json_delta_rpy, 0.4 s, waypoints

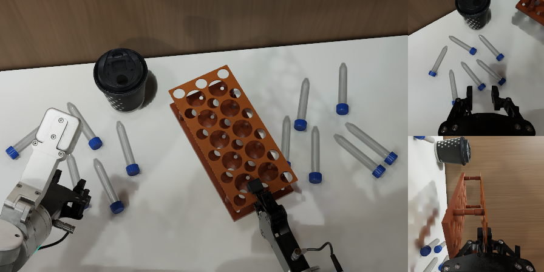R 501 -67 138, 95 31 1, 0 -1 100, 4. L 526 196 161, 62 -17 -76, -43 -89 -14, 29. Camera 208 35 970, 42 -4 -91, -10 -100 0

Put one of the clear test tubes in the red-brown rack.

{"right": {"position": {"x": -23.9, "y": -30.4, "z": 36.6}, "rotation": {"roll": -0.5, "pitch": 0.0, "yaw": 23.8}, "grip": 0.00}, "left": {"position": {"x": 6.7, "y": 23.0, "z": -9.9}, "rotation": {"roll": 12.3, "pitch": -0.2, "yaw": -22.3}, "grip": 0.40}}
